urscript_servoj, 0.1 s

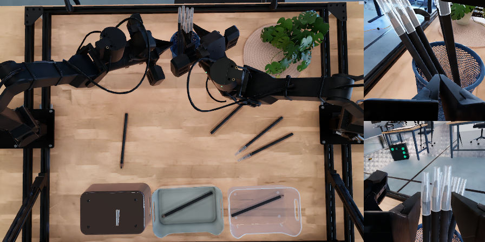R joints -15 111 57 39 42 18, 243 -7 169, 83 52 -19, 50 -86 -15, 28. L joints 34 104 41 39 11 5, 227 48 106, 33 -86 -39, -93 -36 0, 0. Camera -19 12 859, 4 1 -100, -2 -100 -1
servoj([-0.2547, 1.9300, 1.0019, 0.6792, 0.7368, 0.3205]) # right
rq_move(165) # right
servoj([0.5884, 1.8069, 0.7223, 0.6824, 0.1934, 0.0804]) # left
rq_move(255) # left

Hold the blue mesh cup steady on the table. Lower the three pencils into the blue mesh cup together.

servoj([-0.2542, 1.9303, 1.0016, 0.6797, 0.7383, 0.3206]) # right
rq_move(255) # right
servoj([0.5876, 1.8052, 0.7245, 0.6621, 0.1932, 0.0907]) # left
